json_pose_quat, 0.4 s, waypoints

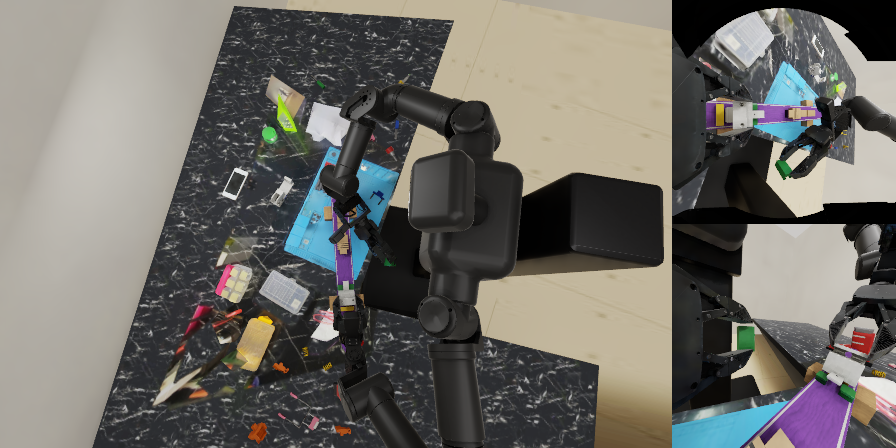R 90 79 96, -74 62 -27, 34 0 -94, 52. L 200 240 120, 20 -68 -70, -96 -28 0, 54. Camera 245 211 1259, 4 -19 -98, -98 -21 0
{"right": {"position": [0.090, 0.079, 0.096], "rotation": [0.572, -0.680, -0.415, 0.194], "gripper": 0.052}, "left": {"position": [0.200, 0.240, 0.120], "rotation": [0.231, 0.737, -0.554, 0.309], "gripper": 0.054}}

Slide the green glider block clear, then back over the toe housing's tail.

{"right": {"position": [0.089, 0.080, 0.096], "rotation": [0.572, -0.680, -0.416, 0.193], "gripper": 0.045}, "left": {"position": [0.200, 0.240, 0.115], "rotation": [0.205, 0.751, -0.564, 0.276], "gripper": 0.047}}
